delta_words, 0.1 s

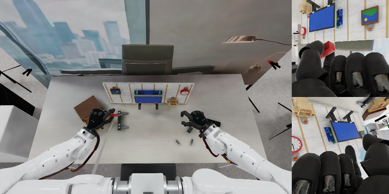R 193 954 341, -85 52 4, 5 14 -99, 23, tips -18 -132 192, -8 -160 191, -19 -118 105, -9 -115 98, 5 -116 88. L -197 908 351, 76 58 30, -4 -41 91, 12, tips -11 145 196, -9 160 188, -13 122 113, 1 121 103, 13 122 91. Camera 1233, -1 89 45, 100 2 0

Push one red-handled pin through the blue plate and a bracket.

R right 0 open 2t501500500i500501500 L left 2 down 3 away 8 tipaway 1 ccw 1 close 12t500500500i500500500r500500500l500500500
